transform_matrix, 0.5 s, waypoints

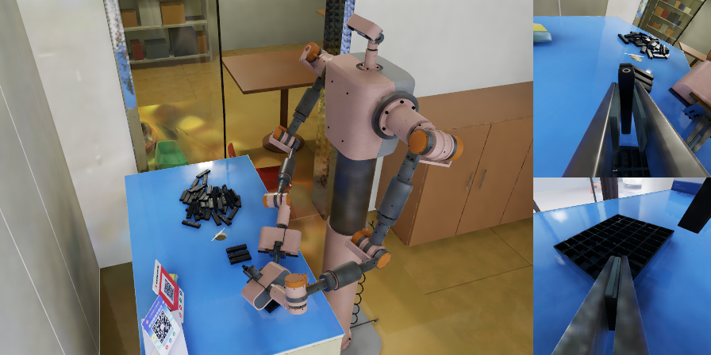R 444 265 26, 46 80 -40, 87 -50 0, 0. L 544 288 86, 20 -91 -37, -87 -33 36, 9. Camera 825 1243 1141, -28 -78 -56, -94 34 0
right matrix: 0.195 0.867 0.458 0.444 0.344 -0.498 0.796 0.265 0.918 0.002 -0.396 0.026; gripper: 0.000
left matrix: 0.450 -0.871 0.196 0.544 -0.253 -0.334 -0.908 0.288 0.857 0.359 -0.371 0.086; gripper: 0.009

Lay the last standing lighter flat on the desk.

right matrix: 0.203 0.866 0.457 0.444 0.348 -0.500 0.793 0.262 0.915 -0.002 -0.403 0.023
left matrix: 0.802 -0.596 -0.040 0.551 -0.295 -0.338 -0.894 0.203 0.519 0.729 -0.447 0.076; gripper: 0.000
